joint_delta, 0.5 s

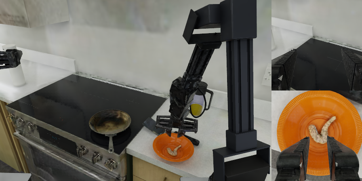R joints 18 19 49 60 -16 -36, 351 -227 109, 51 -8 -86, -17 -99 -1, 25. L joints 2 -53 67 2 -14 -1, 306 315 451, 100 6 -4, 6 -100 0, 66. Camera -290 -94 639, 89 3 -46, 3 -100 0

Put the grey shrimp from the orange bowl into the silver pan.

R516495526490501510501
